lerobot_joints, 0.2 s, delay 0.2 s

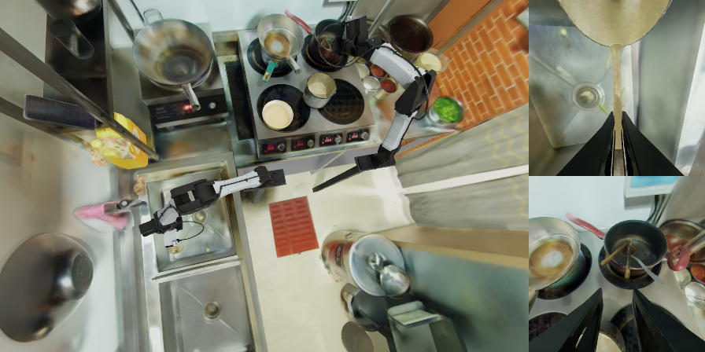R joints 23 118 108 -34 21 21, 538 -136 557, 76 -7 -65, -11 -99 -2, 41. L joints 103 154 103 -28 -7 -76, -138 782 191, -16 15 -98, 1 99 15, 11. Camera -185 423 1288, 21 -13 -97, -19 -98 9
{"right_j1.pos": 23.1, "right_j2.pos": 117.6, "right_j3.pos": 107.9, "right_j4.pos": -34.4, "right_j5.pos": 21.3, "right_j6.pos": 21.0, "right_grip.pos": 42, "left_j1.pos": 103.4, "left_j2.pos": 154.1, "left_j3.pos": 102.8, "left_j4.pos": -28.4, "left_j5.pos": -7.0, "left_j6.pos": -76.1, "left_grip.pos": 11}

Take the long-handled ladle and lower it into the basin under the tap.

{"right_j1.pos": 22.7, "right_j2.pos": 119.7, "right_j3.pos": 107.7, "right_j4.pos": -34.2, "right_j5.pos": 23.0, "right_j6.pos": 21.9, "right_grip.pos": 41, "left_j1.pos": 103.4, "left_j2.pos": 153.6, "left_j3.pos": 102.3, "left_j4.pos": -27.6, "left_j5.pos": -6.8, "left_j6.pos": -76.2, "left_grip.pos": 0}
